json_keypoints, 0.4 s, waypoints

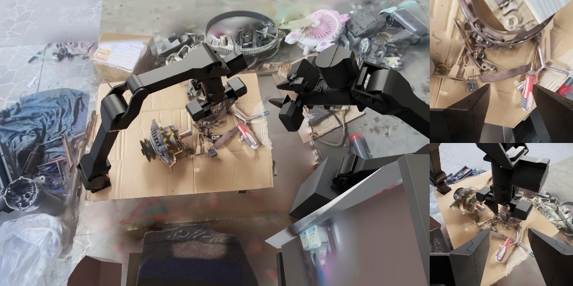R 132 -136 333, 36 69 -62, 89 -46 0, 43. L 199 3 120, -9 -16 -98, 50 -86 10, 47. Camera -282 12 990, 39 1 -92, 1 -100 -1
{"right": {"points": [88.3, -219.8, 408.1, 103.8, -121.9, 333.6, 159.5, -151.1, 333.3]}, "left": {"points": [209.2, 22.9, 237.5, 215.8, -25.5, 122.8, 181.8, 32.4, 116.2]}}

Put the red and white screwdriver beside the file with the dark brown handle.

{"right": {"points": [88.3, -219.9, 408.3, 104.0, -121.9, 333.8, 159.5, -151.1, 333.6]}, "left": {"points": [147.4, -67.1, 183.7, 153.8, -125.2, 73.6, 121.7, -66.8, 61.7]}}
